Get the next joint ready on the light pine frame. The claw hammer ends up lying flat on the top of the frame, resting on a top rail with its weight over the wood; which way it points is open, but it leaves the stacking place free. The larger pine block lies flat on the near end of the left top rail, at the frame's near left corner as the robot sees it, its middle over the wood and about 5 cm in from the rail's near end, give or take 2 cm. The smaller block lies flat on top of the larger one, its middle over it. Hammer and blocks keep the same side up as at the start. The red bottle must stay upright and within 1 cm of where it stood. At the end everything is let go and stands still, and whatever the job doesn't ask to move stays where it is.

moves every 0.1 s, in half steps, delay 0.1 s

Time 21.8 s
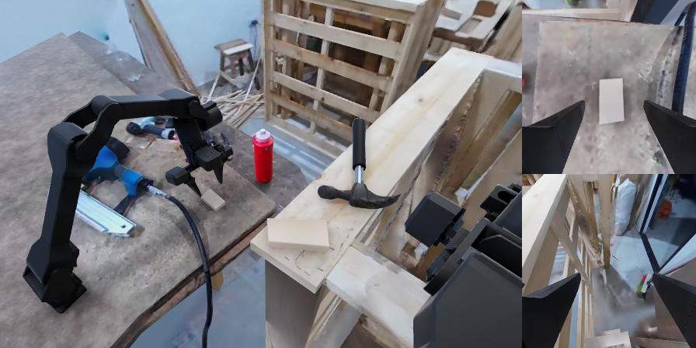C545 R579588301563557553565499424086 L465652384525591469430495429069

hold
L504516499502498499500
L506536498503494501500
L504544499503494501500
L500542500
L499536498
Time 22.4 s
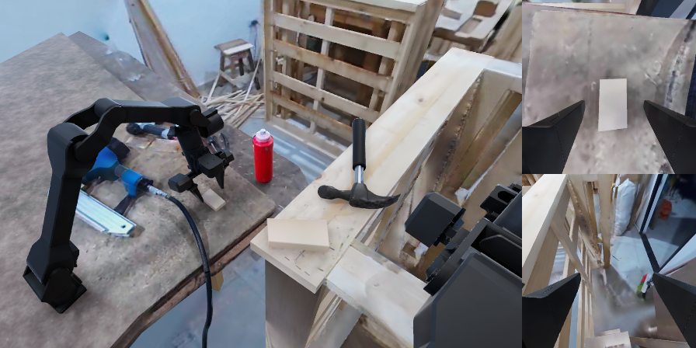C545 R579588301563557553565499424086 L465658383526592471432496427069

L500528500
L500516500500500500495
L498508501500500500495
L498504501501500502492
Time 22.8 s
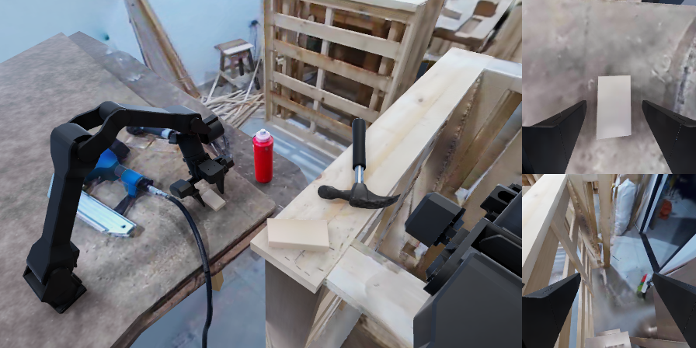C545 R579588301563557553565499424086 L465663383526592471432496427063

L500502500500500500492
L500500500500500500492
L500502500498500501492
L500502500498500501492
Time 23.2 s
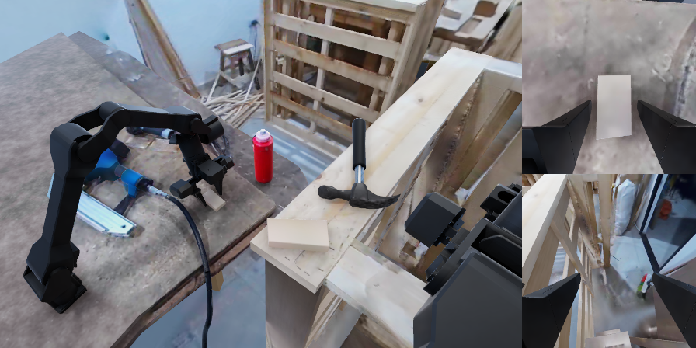C545 R579588301563557553565499424086 L465663384526592471432496427049

L500500500500500500492
L500500500500500500495
L499498498500500500492
L500500500500500500492
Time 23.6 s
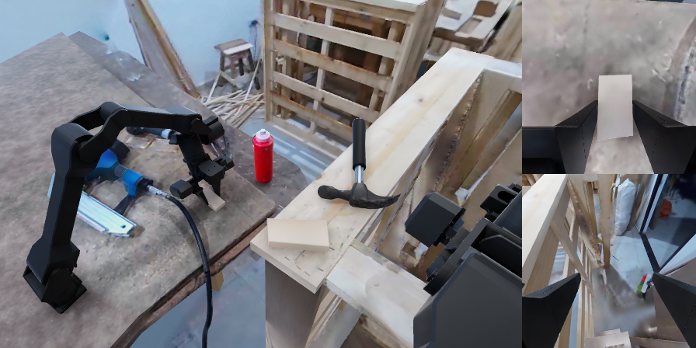C545 R579588301563557553565499424086 L465663383526592471432496427038

L500500500500500500495
L500500500500500500492
L500500500500500500495
L501474497500500500495
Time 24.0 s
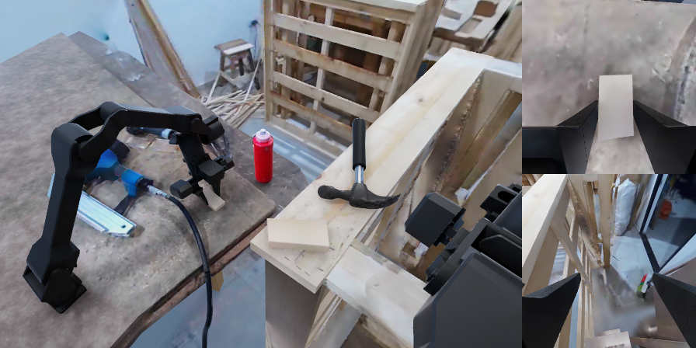C545 R579588301563557553565499424086 L465663383526592471432496427036

L503448495500498500506
L516416465500490500500
L530400438500482500500
L541392419499474498500
